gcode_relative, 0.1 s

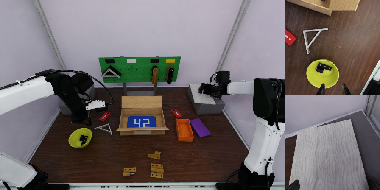R 540 -428 115, 75 2 -66, -19 -95 -24, 94. L 229 243 189, 8 -17 -98, -95 -32 -2, 24. Camera -162 2 664, 77 0 -63, 0 -100 0

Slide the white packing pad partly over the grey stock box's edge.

T1 G91 G1 X-1.0 Y3.1 Z0.5 A0.1 B0.0 C0.0 S94.0
T2 G91 G1 X0.0 Y0.0 Z0.0 A0.0 B0.0 C0.0 S24.0
